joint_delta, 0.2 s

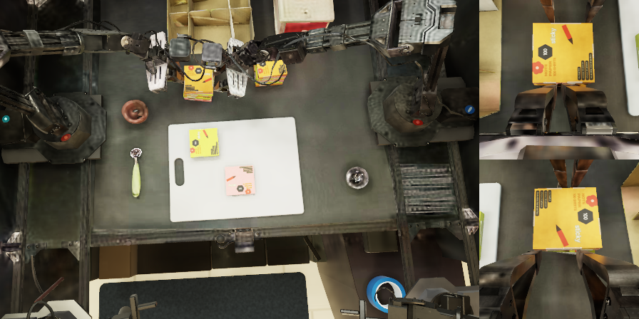R joints -15 21 15 24 19 -32, 102 55 61, 2 60 -80, 100 -4 -1, 40. L joints 30 -7 49 -38 27 62, 119 152 61, -3 -50 -86, -100 3 2, 4. Camera -312 13 1002, 20 -1 -98, -5 -100 0

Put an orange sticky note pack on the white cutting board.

R508477491489498511499 L486482490514509485499
